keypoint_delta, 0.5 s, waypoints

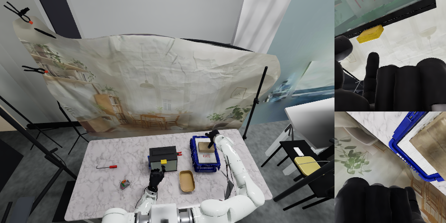R 354 1069 713, -1 100 1, -1 1 -100, 91, tips -62 -92 199, -52 -220 200, -30 -137 94, -13 -136 82, 2 -128 80. L -59 1115 495, 43 43 79, -4 -87 50, 34, tips -37 147 187, -25 179 184, -29 139 86, -18 136 76, 1 131 70. Camera 1337, -1 71 70, 100 2 0

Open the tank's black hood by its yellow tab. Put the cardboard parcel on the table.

R503515502501499499501499499 L503500509500504498500496502t500500500i500500500
